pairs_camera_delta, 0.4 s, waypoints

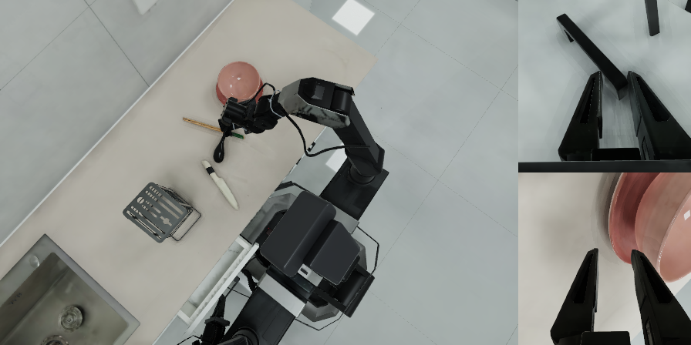R -38 -204 981, -17 -37 91, -23 -89 -40, 22. L -134 463 1052, 21 -75 62, -47 48 74, 20. Camera 995, 0 -20 -98

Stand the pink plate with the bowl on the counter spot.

R: position x=-8 y=-22 z=+57 rotation rx=+0.0 ry=+0.3 rz=+0.1 grip=+1 | L: position x=+0 y=+0 z=+0 rotation rx=+0.0 ry=+0.0 rz=+0.1 grip=-20
